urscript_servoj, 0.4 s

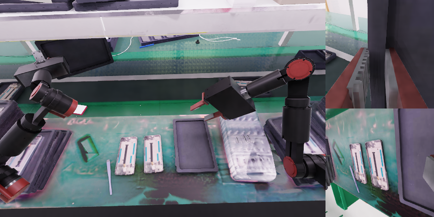R joints 142 -84 -94 -90 57 115 46, 458 -130 180, 16 66 -73, -10 -72 -68, 70. L joints -119 -72 133 -114 39 91 -60, 651 456 299, 86 46 -21, 47 -88 0, 11. Torso joints 485. Base. Head 0 50. Camera 106 1 627, 65 1 -76, -2 -100 -3
servoj([2.4818, -1.4578, -1.6461, -1.5698, 0.9937, 2.0092, 0.8028]) # right
rq_move(0) # right
servoj([-2.0844, -1.2541, 2.3278, -1.9898, 0.6771, 1.5942, -1.0464]) # left
rq_move(216) # left
set_torso([0.485])
set_base([0.000, 0.000, 0.0000])
set_head([0.0000, 0.8717])

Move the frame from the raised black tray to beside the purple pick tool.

servoj([2.4959, -1.2225, -1.5119, -1.7315, 1.1571, 2.1394, 0.8131]) # right
rq_move(239) # left
set_base([0.000, 0.000, -0.0024])
set_head([-0.0002, 0.8706])
